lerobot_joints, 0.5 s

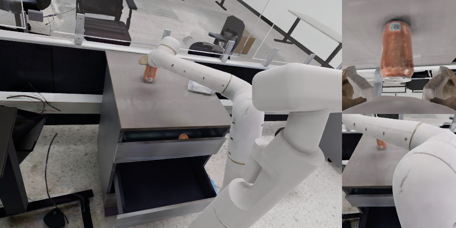R joints 35 23 23 64 -54 76 -111, 761 125 116, 72 -12 -68, 16 99 0, 125. Camera -208 510 700, 65 -41 -64, -29 -91 29
{"j1.pos": 34.9, "j2.pos": 23.3, "j3.pos": 23.3, "j4.pos": 63.5, "j5.pos": -54.2, "j6.pos": 75.5, "j7.pos": -111.3, "grip.pos": 71}

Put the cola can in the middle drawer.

{"j1.pos": 34.0, "j2.pos": 25.5, "j3.pos": 22.7, "j4.pos": 63.5, "j5.pos": -54.9, "j6.pos": 73.2, "j7.pos": -110.6, "grip.pos": 71}
